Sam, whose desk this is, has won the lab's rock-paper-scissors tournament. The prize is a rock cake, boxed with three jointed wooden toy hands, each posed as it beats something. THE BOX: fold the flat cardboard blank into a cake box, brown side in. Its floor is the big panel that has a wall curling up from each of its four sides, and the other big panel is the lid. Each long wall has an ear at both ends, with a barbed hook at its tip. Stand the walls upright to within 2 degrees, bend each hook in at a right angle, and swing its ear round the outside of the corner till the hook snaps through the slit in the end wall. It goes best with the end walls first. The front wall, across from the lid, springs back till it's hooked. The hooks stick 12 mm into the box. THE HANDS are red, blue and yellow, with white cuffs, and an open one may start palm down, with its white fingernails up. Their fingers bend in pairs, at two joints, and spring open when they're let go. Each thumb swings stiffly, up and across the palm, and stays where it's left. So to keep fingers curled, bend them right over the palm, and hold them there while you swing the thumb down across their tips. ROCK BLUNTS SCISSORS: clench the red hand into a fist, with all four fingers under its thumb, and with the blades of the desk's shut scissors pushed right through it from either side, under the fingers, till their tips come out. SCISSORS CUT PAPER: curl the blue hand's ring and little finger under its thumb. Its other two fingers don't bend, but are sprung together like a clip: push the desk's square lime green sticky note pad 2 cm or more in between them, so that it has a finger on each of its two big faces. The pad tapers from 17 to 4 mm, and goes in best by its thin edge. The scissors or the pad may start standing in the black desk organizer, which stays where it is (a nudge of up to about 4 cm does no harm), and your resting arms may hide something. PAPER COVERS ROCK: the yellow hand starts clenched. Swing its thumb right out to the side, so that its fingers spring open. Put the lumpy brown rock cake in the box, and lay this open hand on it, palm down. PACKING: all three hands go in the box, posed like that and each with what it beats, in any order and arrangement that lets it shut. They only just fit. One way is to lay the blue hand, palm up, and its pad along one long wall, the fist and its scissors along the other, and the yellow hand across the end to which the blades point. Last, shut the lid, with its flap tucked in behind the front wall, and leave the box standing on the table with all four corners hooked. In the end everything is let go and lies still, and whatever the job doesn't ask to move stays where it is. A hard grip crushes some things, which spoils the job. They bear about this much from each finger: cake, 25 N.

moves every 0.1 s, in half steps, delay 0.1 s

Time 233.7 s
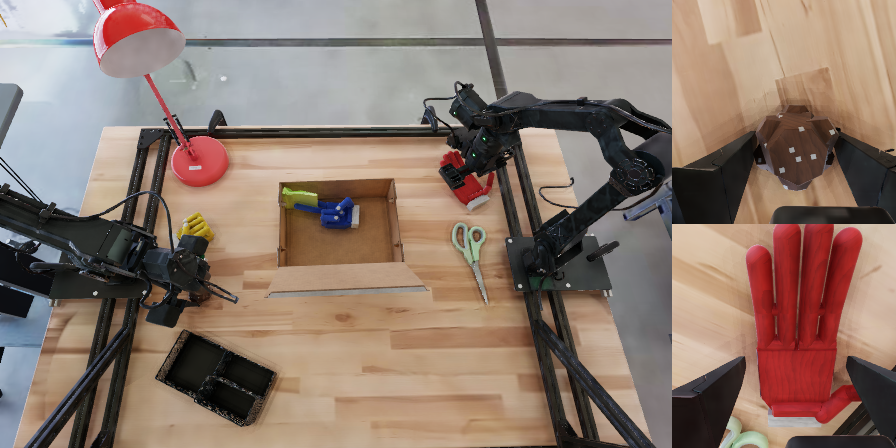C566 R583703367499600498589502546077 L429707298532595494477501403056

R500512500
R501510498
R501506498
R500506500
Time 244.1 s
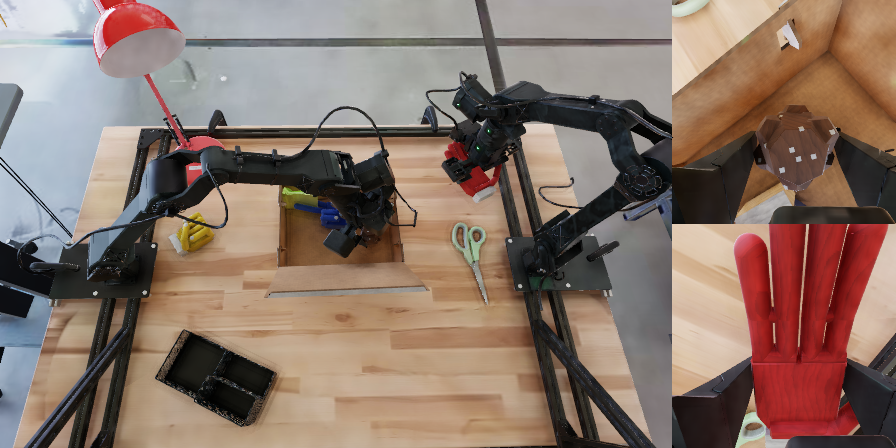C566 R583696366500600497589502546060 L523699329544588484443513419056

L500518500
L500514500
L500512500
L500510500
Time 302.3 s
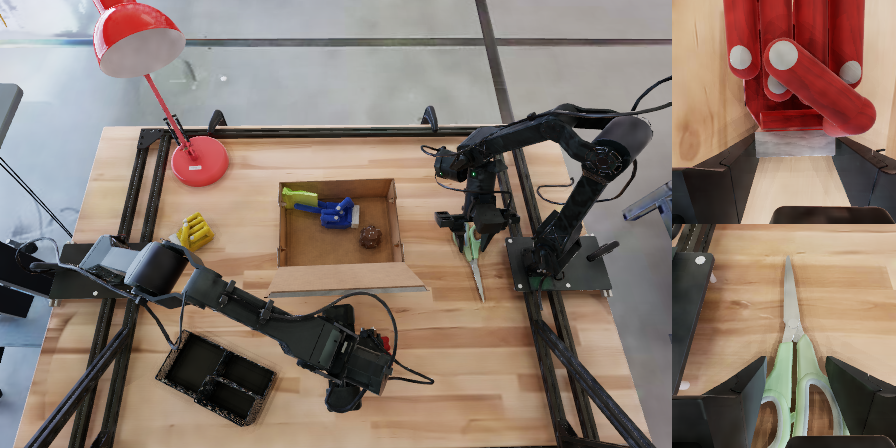C566 R581706323505575435400502495042 L509707263524597504507502400049

R497480501502502501461
R498478499500502500462
R497486501500500500462
R500494500
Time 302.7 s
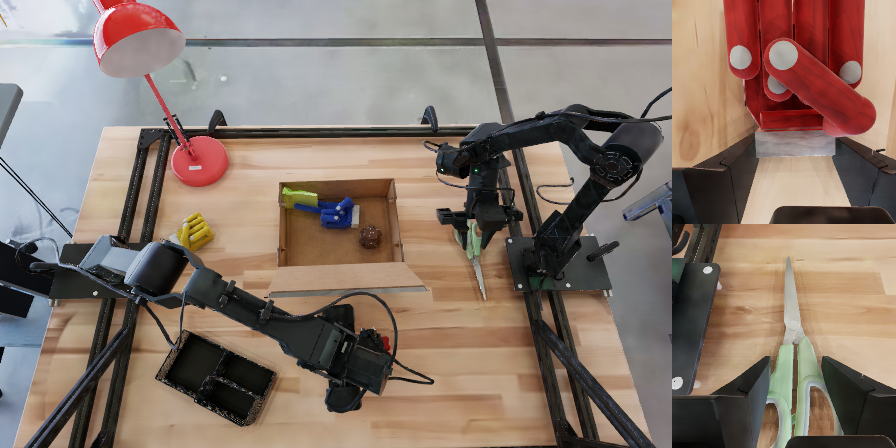C566 R581702323505576435400503495038 L509707263524597504507502400049

hold
R500500500500500500477
hold
hold
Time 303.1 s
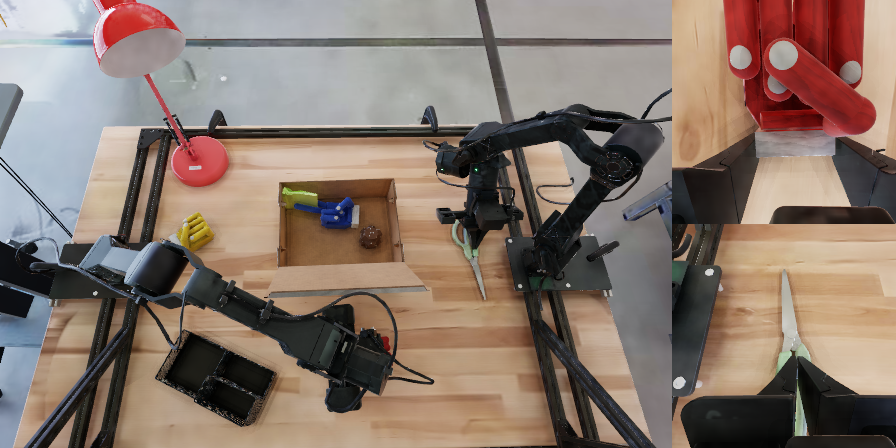C566 R581702323506576435400503495000 L509707263524597504507502400049

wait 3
R500500509500500500523
R499498517500500500523
R500498515499500502517
R499502513500502500508
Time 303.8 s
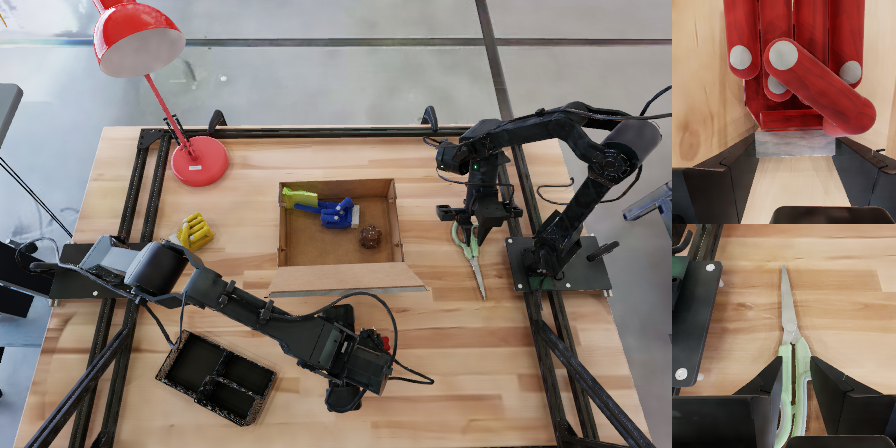C566 R581702325505576435400503495021 L509707263524597504507502400049

R498504514500502500507
R500504515
R501502512
R499502511
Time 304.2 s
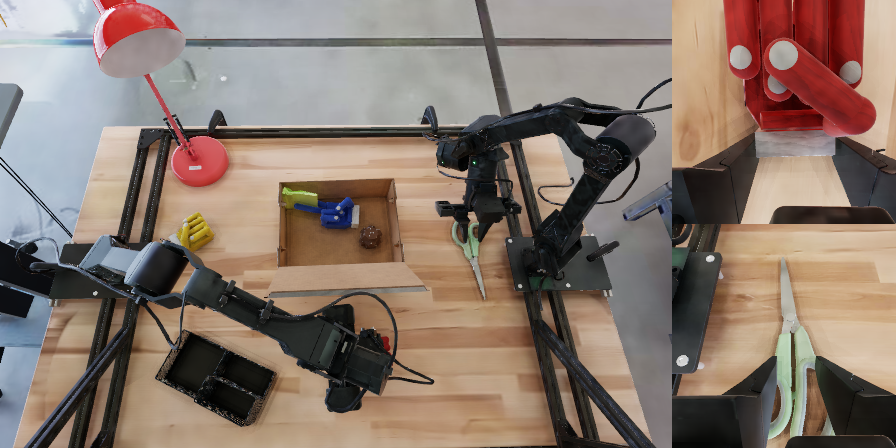C566 R581702328505576435400503496029 L509707263524597504507502400049

R498504510500502500500
R499504511
R500502509
R499502511
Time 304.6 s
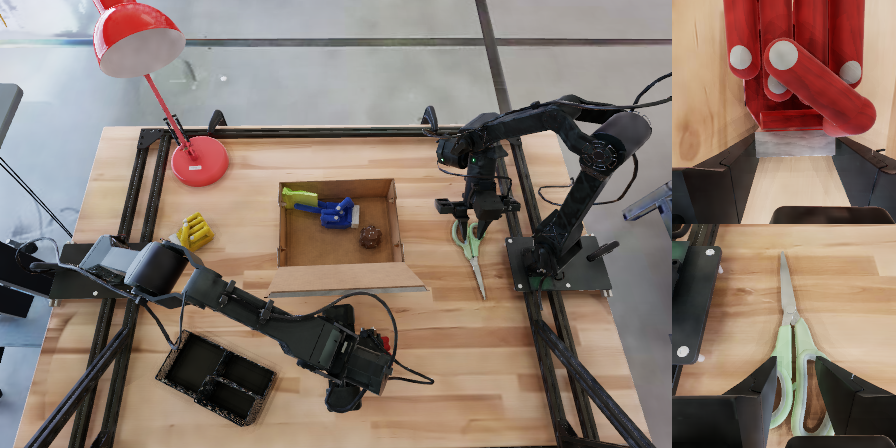C566 R581703330504576435400503497029 L509707263524597504507502400049

R498504508500502500500
R498504508
R500504509
R500502509
